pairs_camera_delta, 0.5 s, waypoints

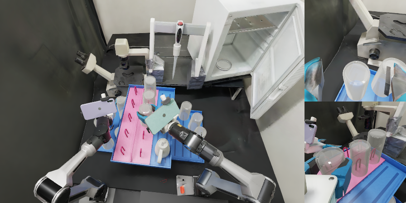R -37 44 813, -59 -39 71, 77 -54 34, 56. L -281 10 986, -24 -49 84, 96 -24 14, 90. Camera 993, -1 -56 -83

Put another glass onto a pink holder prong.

R: position x=+4 y=+1 z=+9 rotation rx=-0.1 ry=+0.7 rz=-0.1 grip=+15 | L: position x=+0 y=+0 z=+0 rotation rx=+0.0 ry=-0.1 rz=-0.1 grip=+1
